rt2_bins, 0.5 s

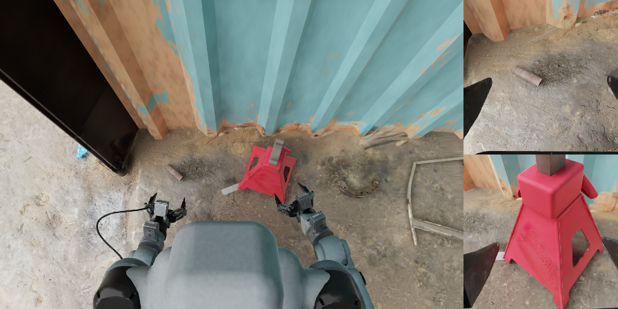R 323 -199 248, 76 36 -54, 41 -91 -4, 95. L 297 216 239, 81 -12 -58, -15 -99 -1, 101. Camera 46 -10 1537, 30 1 -95, 1 -100 0

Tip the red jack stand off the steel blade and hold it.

0 160 129 139 137 113 193 42 128 128 128 128 128 128 0
